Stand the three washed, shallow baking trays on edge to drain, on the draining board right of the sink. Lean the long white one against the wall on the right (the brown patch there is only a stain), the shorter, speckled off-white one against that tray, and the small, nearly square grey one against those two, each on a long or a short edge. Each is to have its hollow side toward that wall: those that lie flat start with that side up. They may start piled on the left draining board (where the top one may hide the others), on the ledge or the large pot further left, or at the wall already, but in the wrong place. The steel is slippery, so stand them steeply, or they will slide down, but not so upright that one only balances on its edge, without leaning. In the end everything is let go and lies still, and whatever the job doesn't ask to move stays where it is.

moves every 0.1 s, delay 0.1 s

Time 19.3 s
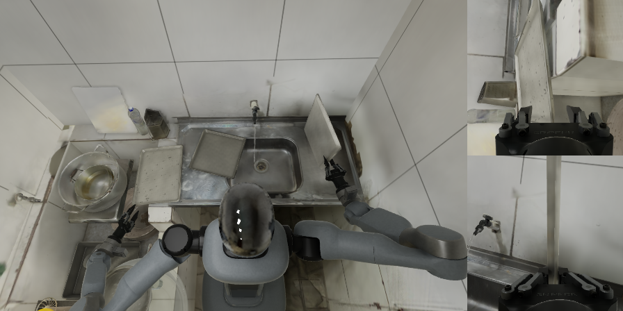C560 R606761400481513597596484521013e634680274 L367813354527529592502595469053e386724233

R552489526491510510490
R552489526491510510490
R550490524492509509490
R548491523493509508490 Le495494506
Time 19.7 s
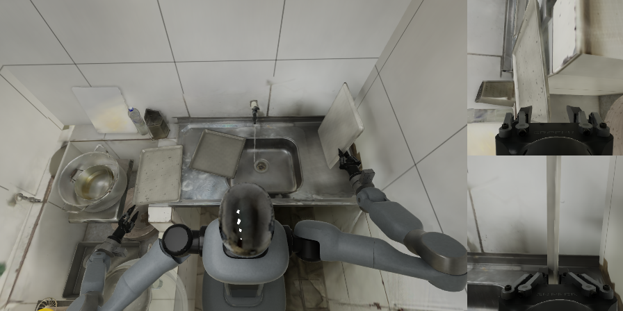C560 R626761410492528596600503507013e634682269 L367813354526530592501595469053e384723235

R539497516496506505490 Le495494506
R530501510499503502490
R525509504
R522511502
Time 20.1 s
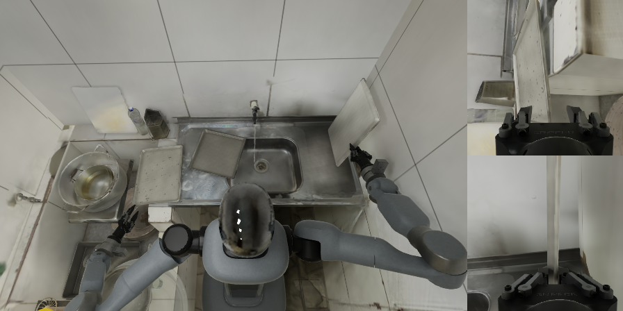C560 R639762415497534594599510499013e636685270 L367813354527530592502595469053e384722236

R515508500
R507502500
R502498500
R501498500
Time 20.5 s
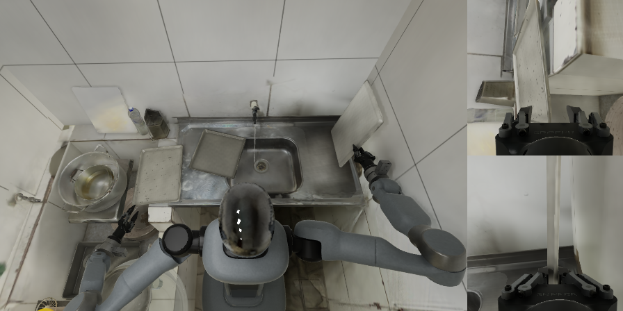C560 R644765415497534594599510499013e637686271 L367813354527530592502595469053e383722236

R502498500
R502499500
R502499500
hold
hold
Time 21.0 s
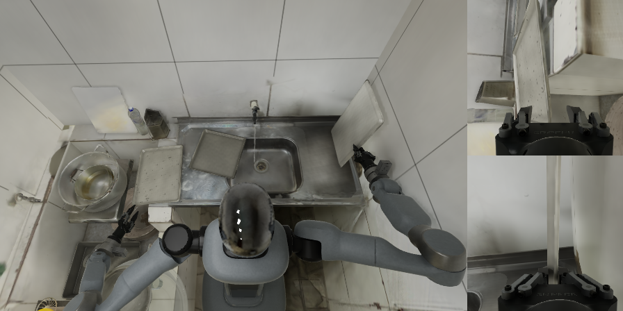C560 R644764416497534594599510499013e637687271 L367813354527530592502595469053e383722236

hold
R501503500
R500506500
R499508500
R499508500
R500508500
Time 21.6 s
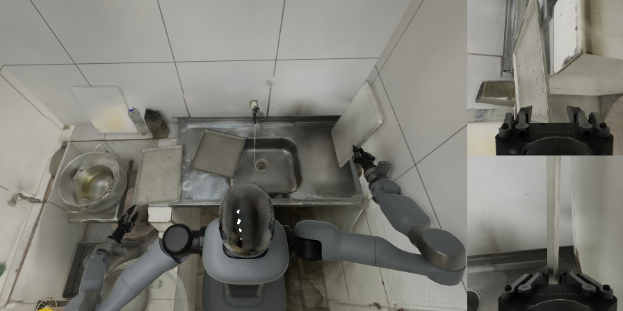C560 R644766415497534594599510499013e638687272 L367813354527530592502595469053e383722236

R500508500
R500508500
R500508500
R500508500
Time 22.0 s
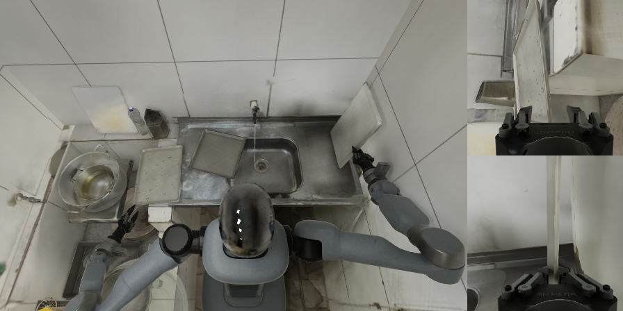C560 R644769415497534594600510499013e638689273 L367813354527530592502595469053e383722236

R500508500
R500509500
R499510500
R499512499
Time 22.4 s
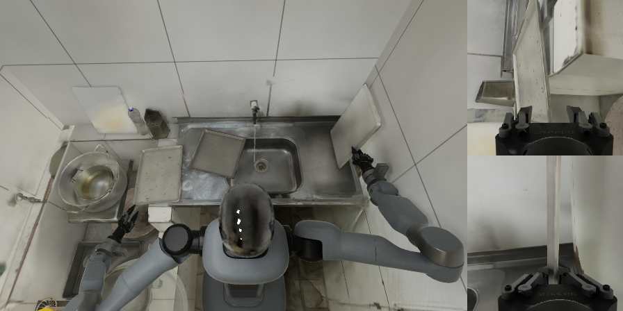C560 R644770416497532595600510499013e639690274 L367813354527530592502595469053e383722236

R499514498
R499515497
R500500500500500500490
R500500500
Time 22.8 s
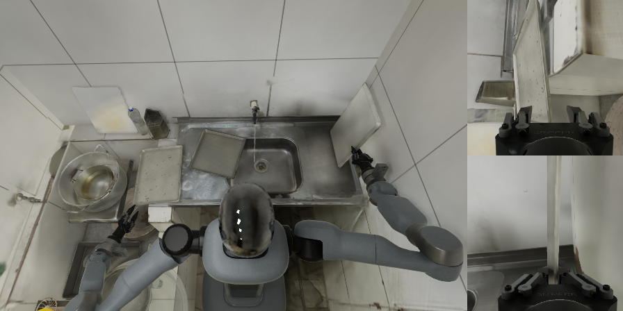C560 R644770417497531595600509500013e640691274 L367813354527530592502595469053e383722236

hold
hold
hold
L503501509502500499500
L506503518505499498500
